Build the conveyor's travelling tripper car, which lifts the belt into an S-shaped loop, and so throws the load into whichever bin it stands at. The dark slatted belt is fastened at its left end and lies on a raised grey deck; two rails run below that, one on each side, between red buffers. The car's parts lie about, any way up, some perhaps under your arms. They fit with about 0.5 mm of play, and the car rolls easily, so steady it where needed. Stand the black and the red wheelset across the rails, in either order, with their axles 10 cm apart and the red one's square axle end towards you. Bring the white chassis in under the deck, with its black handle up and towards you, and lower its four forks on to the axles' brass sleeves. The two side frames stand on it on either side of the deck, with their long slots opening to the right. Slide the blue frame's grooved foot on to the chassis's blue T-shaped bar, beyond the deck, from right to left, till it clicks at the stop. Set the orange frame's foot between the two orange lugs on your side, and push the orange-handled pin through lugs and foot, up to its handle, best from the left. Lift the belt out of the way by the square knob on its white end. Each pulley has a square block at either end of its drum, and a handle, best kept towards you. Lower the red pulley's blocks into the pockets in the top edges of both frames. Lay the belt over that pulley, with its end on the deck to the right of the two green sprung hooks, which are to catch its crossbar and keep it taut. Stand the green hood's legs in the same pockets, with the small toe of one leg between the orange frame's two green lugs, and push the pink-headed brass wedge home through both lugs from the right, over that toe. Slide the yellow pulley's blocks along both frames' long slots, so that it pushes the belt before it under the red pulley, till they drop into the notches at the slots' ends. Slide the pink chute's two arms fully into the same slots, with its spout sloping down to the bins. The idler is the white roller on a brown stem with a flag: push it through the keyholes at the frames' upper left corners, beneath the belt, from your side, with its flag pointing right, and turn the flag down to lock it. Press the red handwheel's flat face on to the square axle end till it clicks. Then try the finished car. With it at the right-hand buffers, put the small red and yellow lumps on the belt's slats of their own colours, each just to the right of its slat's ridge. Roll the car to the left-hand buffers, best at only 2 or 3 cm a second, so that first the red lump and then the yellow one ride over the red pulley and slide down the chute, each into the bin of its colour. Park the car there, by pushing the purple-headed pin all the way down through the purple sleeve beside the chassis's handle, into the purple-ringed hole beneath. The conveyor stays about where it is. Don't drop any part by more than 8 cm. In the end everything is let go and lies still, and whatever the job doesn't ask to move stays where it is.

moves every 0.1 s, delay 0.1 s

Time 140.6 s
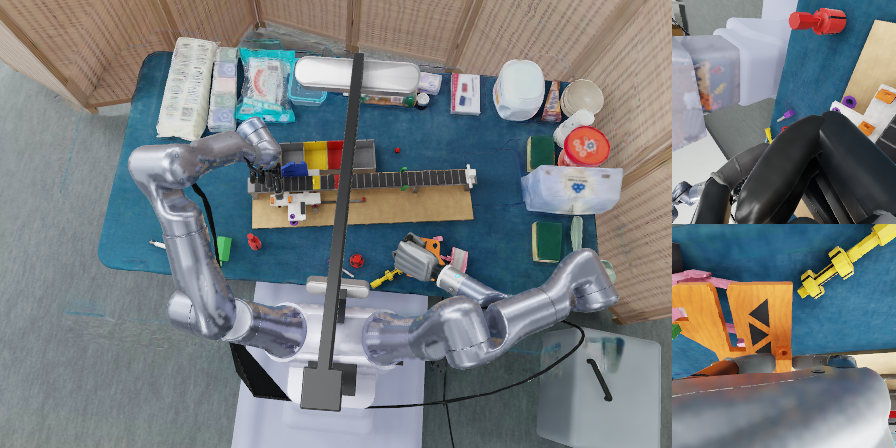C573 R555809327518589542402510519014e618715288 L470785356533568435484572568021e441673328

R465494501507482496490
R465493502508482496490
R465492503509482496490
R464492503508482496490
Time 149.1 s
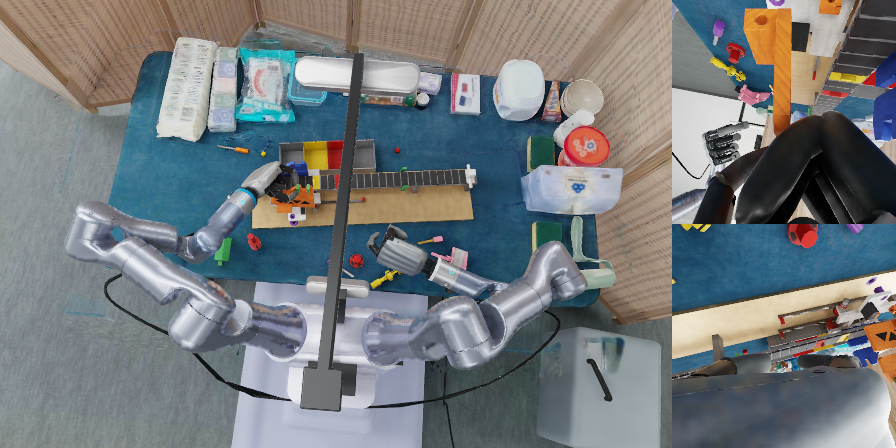C573 R537791333476571566405471497025e613729294 L480784360587548490503515599007e397708312

R514499501496507506500 L490503503506497495497
R516499501495508507500 L491500505509497494497
R517499502495509507500 L489504504508496494497
R509500501497505504500 L494502503504497497497
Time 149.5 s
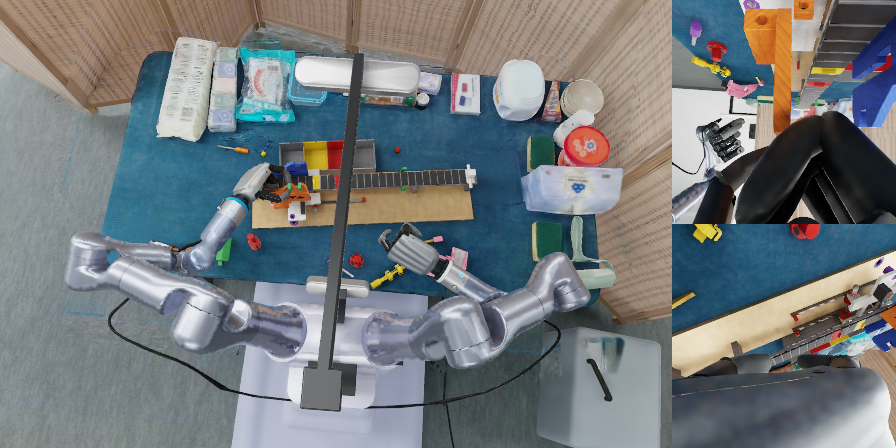C573 R544790334476573563408461509025e614731289 L476784362591540499499503600007e392718303

R508500501498504503500 L497505504501499499497
R509500500497504504500 L499504506
R509500500497505504500 L499506506501500500497
R508500501497504503500 L500504506
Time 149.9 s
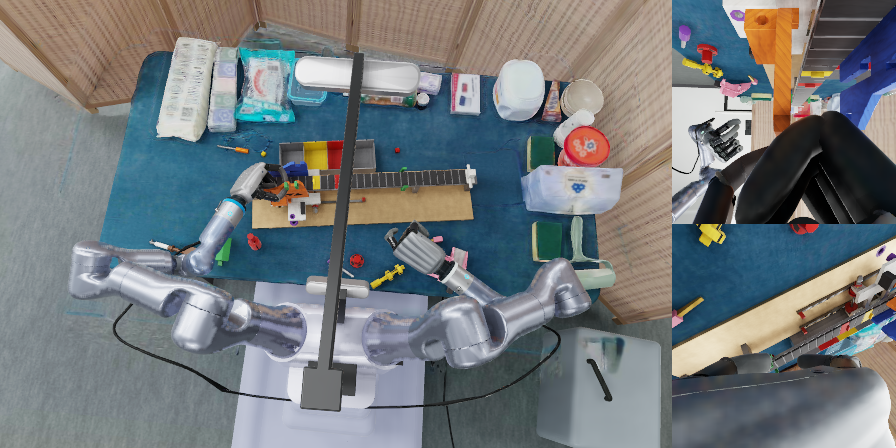C573 R547790334475574562411457516025e615732286 L474786364592539502497501600007e391722300

R507500500497504504500 L501503506
R508499500498504503500 L501504506501500499497
R507500500498504503500 L501504505
R504500501499502502500 L501503502
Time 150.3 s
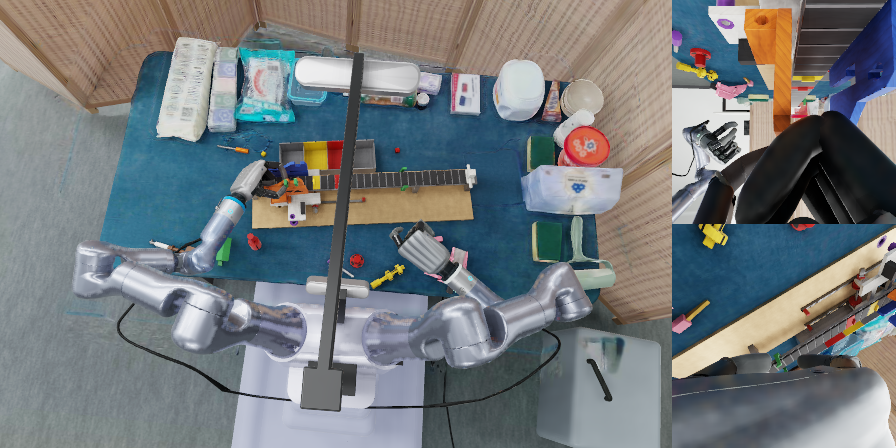C573 R550790334475575561414454522025e615732284 L474788366592538503497500600007e392724301

R502501500
L502499500
L502500500
L502500500
